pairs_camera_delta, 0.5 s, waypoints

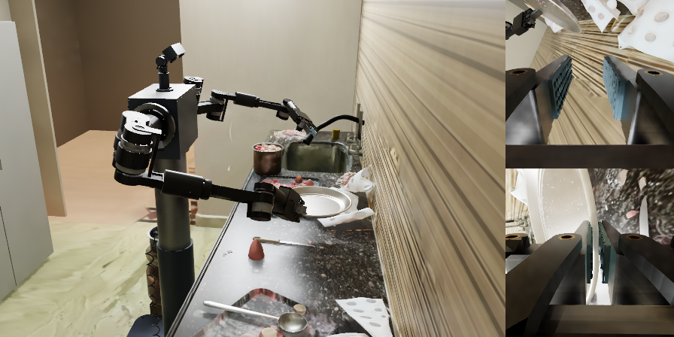R 175 164 1621, 42 31 85, -29 94 -20, 5. L 280 -170 2178, 26 53 -80, 82 32 48, 28. Camera 857, 0 -94 -34

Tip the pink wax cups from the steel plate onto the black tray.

R: position x=-19 y=+74 z=-131 rotation rx=+0.2 ry=-1.0 rz=-0.5 grip=-5 | L: position x=+1 y=+0 z=+3 rotation rx=-0.1 ry=+0.2 rz=+0.1 grip=+2
